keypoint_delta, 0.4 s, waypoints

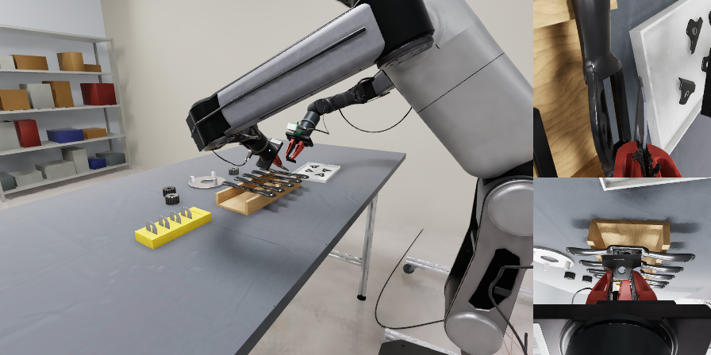R 91 251 1069, -51 69 -51, 77 10 -63, 22. L 46 268 1002, 46 61 65, 49 -78 38, 1. Camera 353, 0 30 95, 100 0 0

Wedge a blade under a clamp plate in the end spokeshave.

R500500500514502489487498511 L503511495494503500499496503
